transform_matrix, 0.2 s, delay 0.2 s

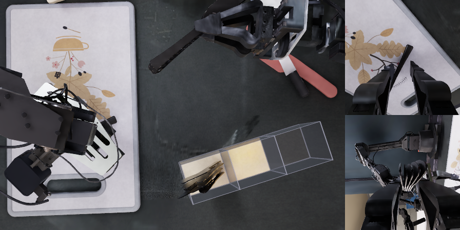R 29 -50 221, 12 99 0, -1 0 -100, 18. L -85 115 42, 0 -1 -100, -69 -73 1, 25. Camera -116 -2 709, 7 -2 -100, 0 -100 2
right matrix: 0.993 -0.012 0.120 0.029 -0.120 0.001 0.993 -0.050 -0.012 -1.000 -0.001 0.221; gripper: 0.018
left matrix: 0.727 -0.687 0.004 -0.085 -0.687 -0.727 -0.012 0.115 0.012 0.006 -1.000 0.042; gripper: 0.025

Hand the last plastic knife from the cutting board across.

right matrix: 0.993 -0.011 0.120 0.029 -0.120 0.001 0.993 -0.050 -0.012 -1.000 0.000 0.221; gripper: 0.000
left matrix: 0.509 -0.861 0.003 -0.085 -0.861 -0.509 -0.009 0.115 0.009 0.002 -1.000 0.035
